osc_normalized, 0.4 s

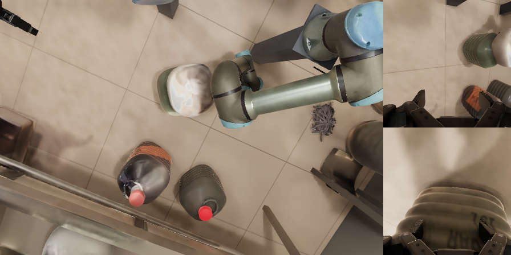R -320 -73 133, -17 55 -82, -81 -55 -19, 88. L -402 621 637, -18 -41 -89, 1 -91 42, 87. Camera -314 85 1531, -18 -14 -97, 43 -90 5

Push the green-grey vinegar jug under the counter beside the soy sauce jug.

[-0.016, 0.033, 0.016, -0.005, 0.027, 0.005, -1.00, 0.000, 0.000, 0.000, 0.000, 0.000, 0.000, -0.99]
